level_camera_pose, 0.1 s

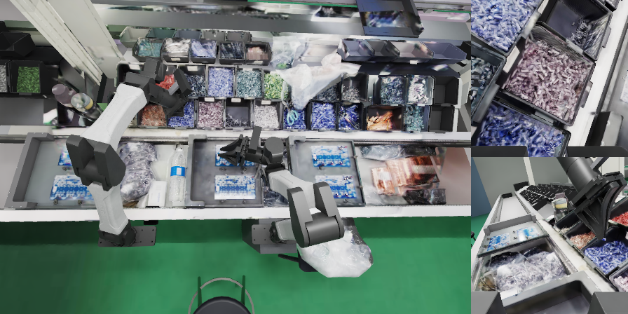R -5 734 254, -96 7 25, 26 20 94, 24. L -171 746 415, 55 81 19, 42 -7 -91, 3. Camera 956, 6 95 31, 100 -6 0
R499683313404507525526520594024 L457687354555581519542493409003

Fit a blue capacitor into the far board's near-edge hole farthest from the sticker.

R498682313403507525526518595024 L457674354558577524541498409000
